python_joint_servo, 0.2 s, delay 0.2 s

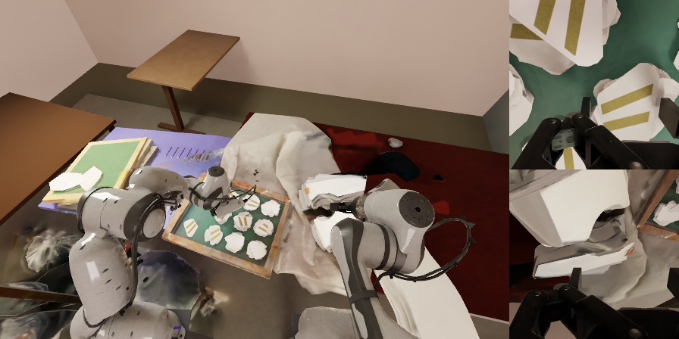R joints -4 -64 -8 -161 -2 126 -8, 348 -364 401, 49 2 -87, 2 100 3, 89. L joints -2 26 -17 -127 14 149 -62, 510 117 30, -3 0 -100, -53 85 2, 74. Camera -48 -64 1094, 62 3 -78, 3 -100 -1
right.servo_j([-0.066, -1.115, -0.136, -2.803, -0.038, 2.204, -0.140])
right.gripper.move(0.089)
left.servo_j([-0.044, 0.452, -0.290, -2.208, 0.236, 2.603, -1.089])
left.gripper.move(0.074)

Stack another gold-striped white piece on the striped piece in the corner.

left.servo_j([-0.061, 0.482, -0.266, -2.211, 0.269, 2.666, -1.109])
